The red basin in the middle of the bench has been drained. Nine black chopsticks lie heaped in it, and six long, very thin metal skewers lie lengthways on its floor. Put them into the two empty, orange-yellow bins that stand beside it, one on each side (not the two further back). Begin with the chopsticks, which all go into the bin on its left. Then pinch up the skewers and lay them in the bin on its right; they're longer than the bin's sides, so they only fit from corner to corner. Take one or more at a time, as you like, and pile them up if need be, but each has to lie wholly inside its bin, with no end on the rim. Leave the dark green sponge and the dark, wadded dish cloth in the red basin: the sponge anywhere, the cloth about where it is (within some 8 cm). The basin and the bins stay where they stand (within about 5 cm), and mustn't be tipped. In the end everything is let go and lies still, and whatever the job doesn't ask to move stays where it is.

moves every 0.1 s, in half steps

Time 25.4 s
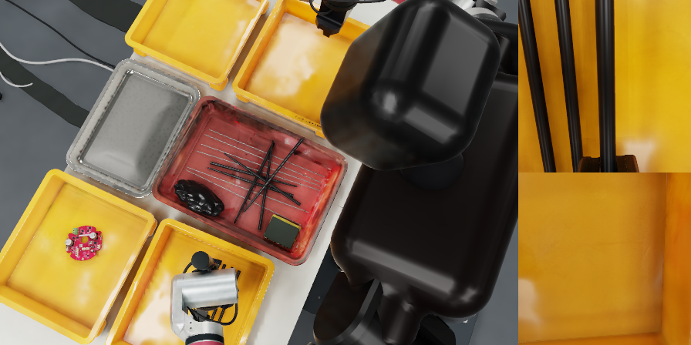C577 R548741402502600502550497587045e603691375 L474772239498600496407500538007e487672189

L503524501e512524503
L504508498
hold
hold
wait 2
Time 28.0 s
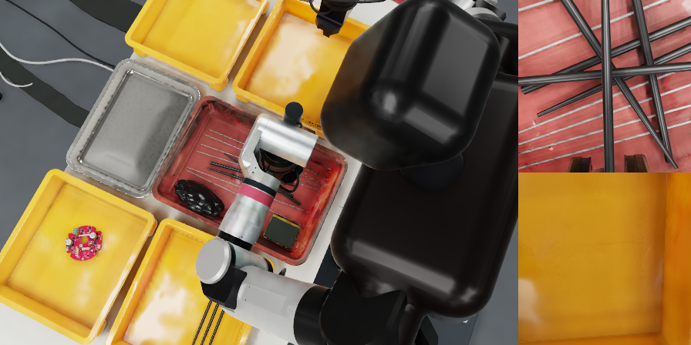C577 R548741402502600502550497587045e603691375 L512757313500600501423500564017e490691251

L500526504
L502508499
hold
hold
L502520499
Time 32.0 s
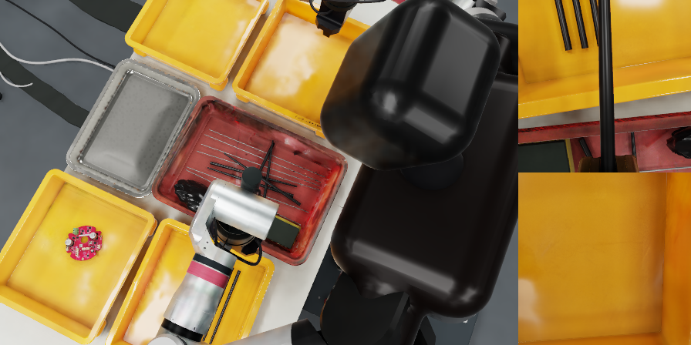C577 R548741402502600502550497587045e603691375 L485741265491598485413500549007e473667213

L440500389488486508494
L441504386487486506494
L441508386489488505494
L444534394489488505494
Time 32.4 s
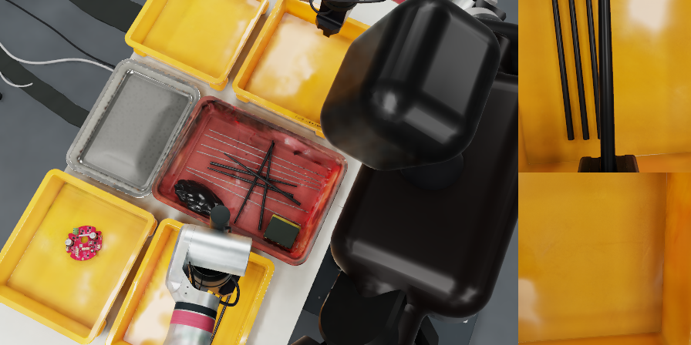C577 R548741402502600502550497587045e603691375 L472742243488596477409499542007e476658198

L448558403490488502494
L468590431494492501494
L481610454e521562497
L502606479e519572509
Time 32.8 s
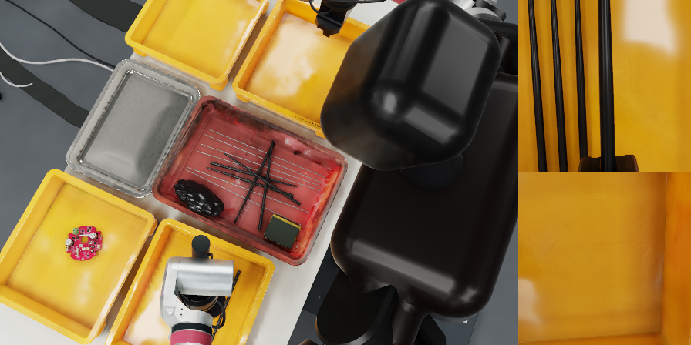C577 R548741402502600502550497587045e603691375 L465760230487595473407499538007e480663194

L507590490
L504564500
L505544497
L503522501
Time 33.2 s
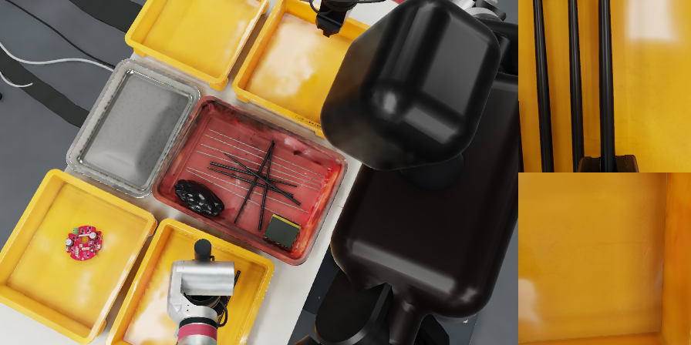C577 R548741402502600502550497587045e603691375 L465772230488595473407499537007e482671197

L504508500
hold
hold
L502500499499500498514
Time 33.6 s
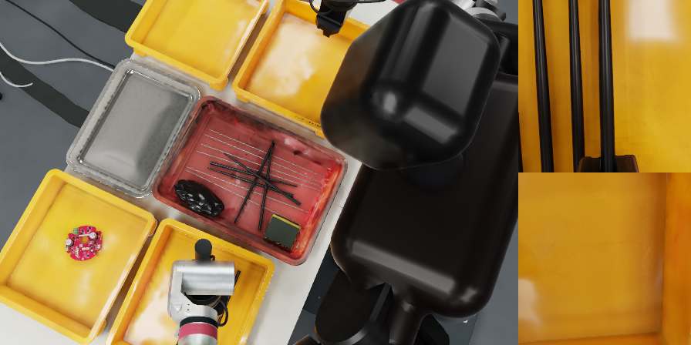C577 R548741402502600502550497587045e603691375 L465772230488595473407499537008e482672197

L502500499499500498510
L501480502500500500507
L502458504
L503426521501510502500
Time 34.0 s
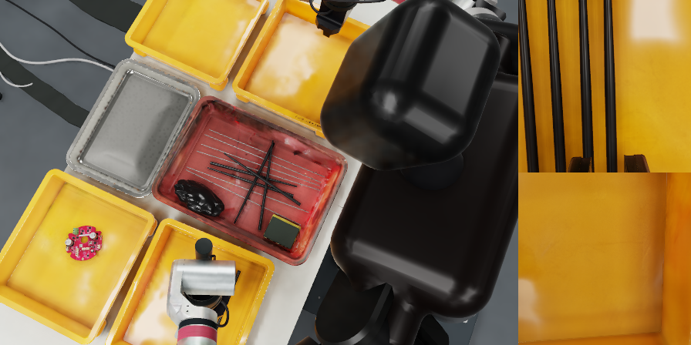C577 R548741402502600502550497587045e603691375 L467767230488595472408500539017e481669196

L509404538502520499500
L523416578509544496500
L532438602511564495500
L541468613511574491500e489526538
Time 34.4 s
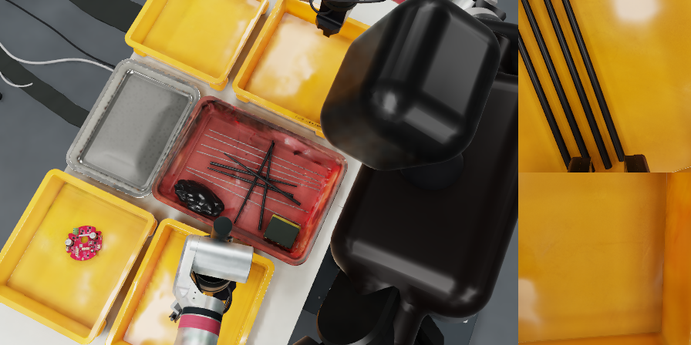C577 R548741402502600502550497587045e603691375 L472752246484597482428501569017e478665199

L542490610510578489500e492536545
L544500605508578488500
L541498602508578488500
L539498603505578487500
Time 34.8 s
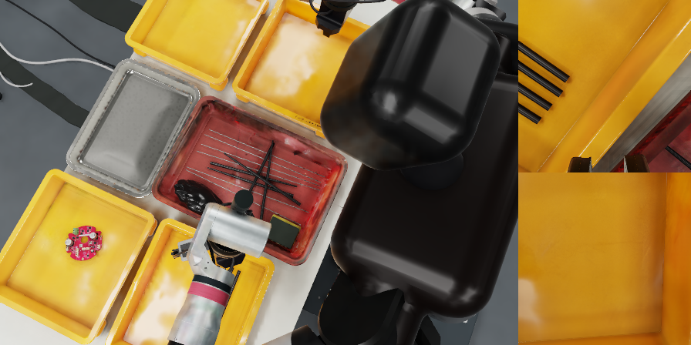C577 R548741402502600502550497587045e603691375 L481752268487599497479501598017e476671210

L540498601502578486500
L543498608500578487500e495526590
L544498614499576487500e501528603
L551504624499568487500
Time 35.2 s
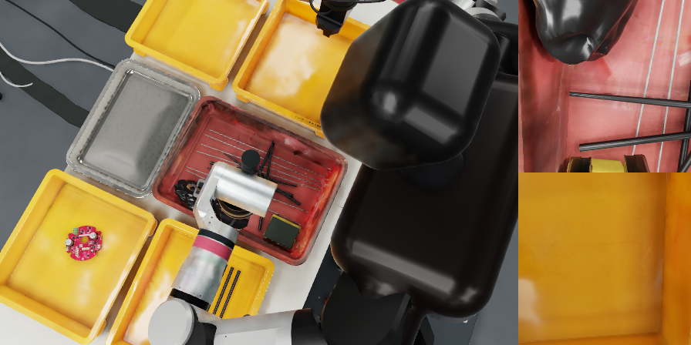C577 R548741402502600502550497587045e603691375 L491752290497600501536501593017e475675229

L550510627496560491500
L544536605497534495500
L535554585499508498500
L520556544e541538545
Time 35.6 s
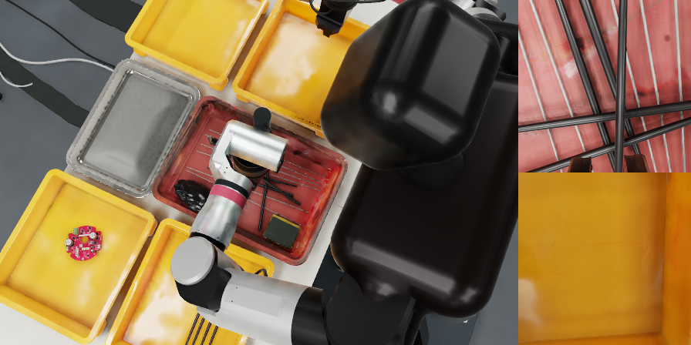C577 R548741402502600502550497587045e603691375 L498760310500600500555500584017e481680250

L512546516e530534517
L504528500
L503508501
hold
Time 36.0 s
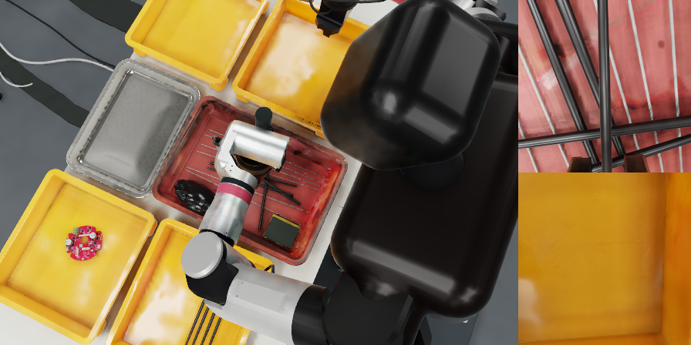C577 R548741402502600502550497587045e603691375 L499765311500600499555501584017e484684252

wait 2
L498518501
L498536501503500501500
L500536496
L502526495
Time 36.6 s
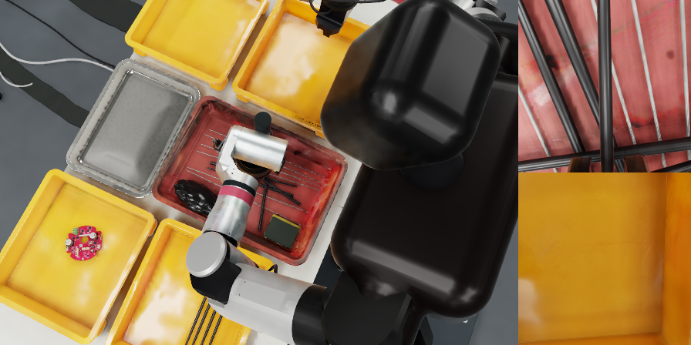C577 R548741402502600502550497587045e603691375 L499770311500600500555500584017e486686252

L500516500
L500510500
L500506500500500500484
L501502497500500500484
